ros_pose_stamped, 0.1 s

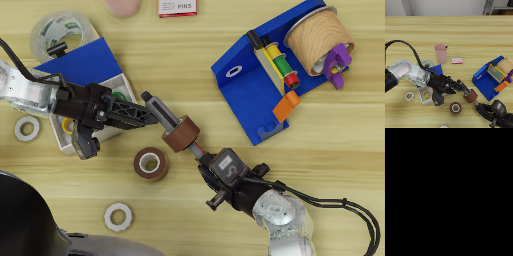R 202 -98 56, 55 68 -48, -75 66 6, 20. L 251 -6 113, -8 -82 -56, -17 -55 82, 56. Camera 1 -204 877, 30 15 -94, 6 -99 -14
right_pose: {position: {x: 0.2021, y: -0.0983, z: 0.0565}, orientation: {x: -0.342, y: 0.790, z: 0.235, w: 0.451}}
right_gripper: {position: 0.0198}
left_pose: {position: {x: 0.2512, y: -0.0061, z: 0.1129}, orientation: {x: 0.879, y: -0.093, z: 0.006, w: 0.468}}
left_gripper: {position: 0.0555}

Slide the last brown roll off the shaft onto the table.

right_pose: {position: {x: 0.2023, y: -0.0985, z: 0.0567}, orientation: {x: -0.341, y: 0.791, z: 0.235, w: 0.450}}
right_gripper: {position: 0.0000}
left_pose: {position: {x: 0.2522, y: -0.0120, z: 0.1196}, orientation: {x: 0.874, y: -0.096, z: 0.007, w: 0.476}}
left_gripper: {position: 0.0558}
